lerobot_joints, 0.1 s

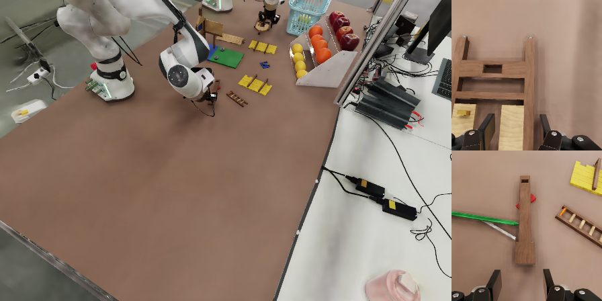R joints -57 20 56 -145 40 145 -149, 428 -414 67, -5 60 -80, 93 31 18, 48. L joints -13 15 -4 -146 40 142 -154, 377 477 20, -9 41 -91, 98 20 0, 54. Camera 861 -1141 862, -23 53 -82, 88 47 6
{"right_j1.pos": -57.1, "right_j2.pos": 20.1, "right_j3.pos": 55.8, "right_j4.pos": -145.1, "right_j5.pos": 39.6, "right_j6.pos": 145.4, "right_j7.pos": -148.7, "right_grip.pos": 54, "left_j1.pos": -13.3, "left_j2.pos": 15.1, "left_j3.pos": -4.2, "left_j4.pos": -146.0, "left_j5.pos": 40.1, "left_j6.pos": 141.7, "left_j7.pos": -154.3, "left_grip.pos": 60}

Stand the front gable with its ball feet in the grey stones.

{"right_j1.pos": -57.1, "right_j2.pos": 20.1, "right_j3.pos": 55.8, "right_j4.pos": -145.1, "right_j5.pos": 39.6, "right_j6.pos": 145.4, "right_j7.pos": -148.7, "right_grip.pos": 54, "left_j1.pos": -13.3, "left_j2.pos": 15.3, "left_j3.pos": -3.9, "left_j4.pos": -146.4, "left_j5.pos": 41.2, "left_j6.pos": 143.0, "left_j7.pos": -154.7, "left_grip.pos": 61}
